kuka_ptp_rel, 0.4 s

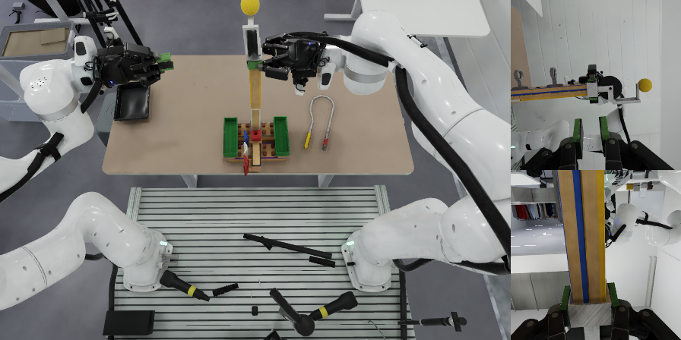R joints 23 -24 4 -132 97 116 73, 389 12 458, 1 100 -6, -100 1 -1, 41. L joints -40 -53 35 -148 -68 121 13, 382 231 453, 19 -98 2, -1 1 100, 20. Camera -192 -1 1043, 41 1 -91, 0 -100 -1

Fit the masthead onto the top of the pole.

R: PTP_REL {A1 -0.04, A2 0.38, A3 0.02, A4 -1.50, A5 0.92, A6 -0.29, A7 -2.09}
R: GRIP(0.6)
L: GRIP(19.8)
